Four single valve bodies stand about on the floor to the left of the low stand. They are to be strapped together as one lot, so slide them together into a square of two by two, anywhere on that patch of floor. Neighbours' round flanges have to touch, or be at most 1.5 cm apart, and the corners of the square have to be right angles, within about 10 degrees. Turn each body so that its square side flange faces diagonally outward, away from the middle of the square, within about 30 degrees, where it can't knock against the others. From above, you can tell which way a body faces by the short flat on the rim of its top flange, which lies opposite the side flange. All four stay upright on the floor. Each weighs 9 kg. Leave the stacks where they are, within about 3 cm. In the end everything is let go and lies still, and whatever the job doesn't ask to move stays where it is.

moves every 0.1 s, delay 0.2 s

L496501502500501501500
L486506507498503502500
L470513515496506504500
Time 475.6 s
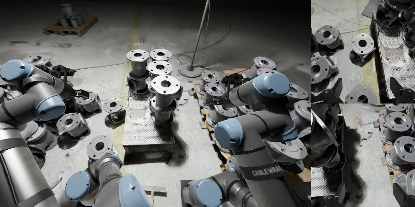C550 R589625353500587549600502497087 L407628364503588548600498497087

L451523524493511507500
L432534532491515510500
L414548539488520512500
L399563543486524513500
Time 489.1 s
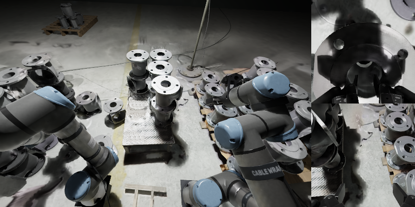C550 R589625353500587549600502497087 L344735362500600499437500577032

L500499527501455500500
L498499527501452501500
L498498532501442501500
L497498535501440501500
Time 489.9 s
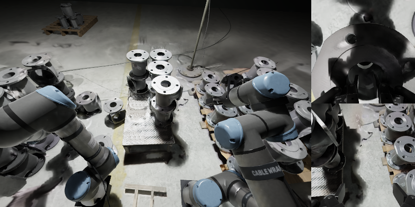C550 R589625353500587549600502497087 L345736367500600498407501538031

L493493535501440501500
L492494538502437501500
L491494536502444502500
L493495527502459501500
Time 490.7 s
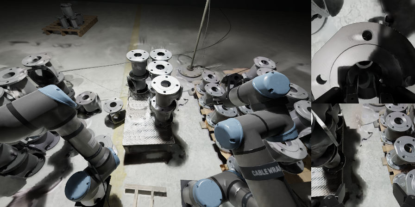C550 R589625353500587549600502497087 L344735374501600498401501487032

L491495527502464501500
L493495521502472501500
L492496515501479501500
L494498511501483501500
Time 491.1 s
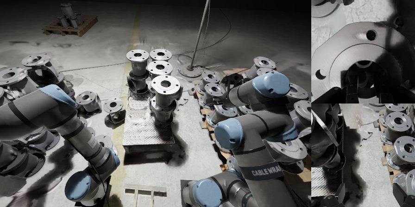C550 R589625353500587549600502497087 L343735378501600499408501460032

L494498510501485501500
L495498508501489501500
L495498507501489501500
L495497506501489501500
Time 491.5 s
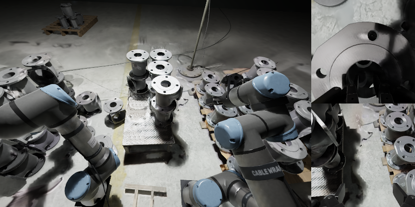C550 R589625353500587549600502497087 L343735381501600499416500446031

L495497506501488501500
L495497506500487501500
L495497506500487501500
L495497506500481501500
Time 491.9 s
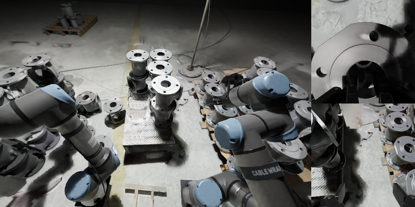C550 R589625353500587549600502497087 L342735382501600499421500439031

L496497506500476501500
L497498504501475501500
L498498503501476501500
L499497502501479501500
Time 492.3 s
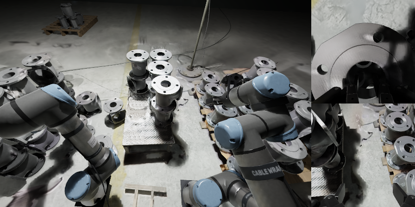C550 R589625353500587549600502497087 L342735382501600499431500428031

L499498501501481501500
L500498501501485501500
L500498501501490500500
L499498501501494500500
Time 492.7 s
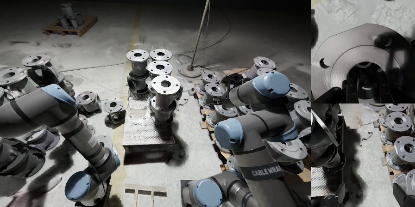C550 R589625353500587549600502497087 L342735383500600499445499416032

L499499501
hold
L500500500
hold
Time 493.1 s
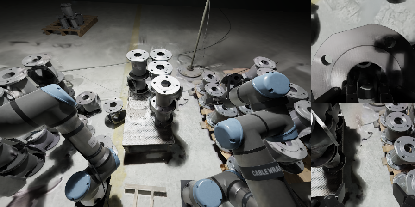C550 R589625353500587549600502497087 L342735382500600499451500413032

hold
hold
hold
hold
